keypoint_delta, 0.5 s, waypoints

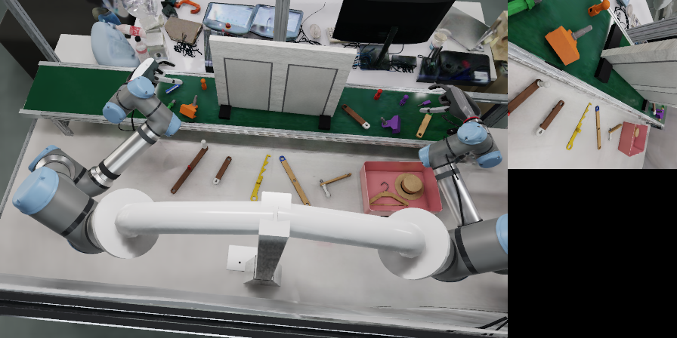R 733 1269 865, -80 42 44, 45 -8 89, 96, tips -29 74 209, -25 187 208, -24 122 123, -46 121 109, -64 115 91. L -320 1225 957, 92 23 31, -37 24 90, 97, tips 35 74 205, 28 187 204, 26 121 119, 47 120 105, 66 113 87. Camera 1623, 0 92 40, 100 0 0

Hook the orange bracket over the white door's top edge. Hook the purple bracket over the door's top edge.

R406509433627613404573631424 L579516459304633473412671555
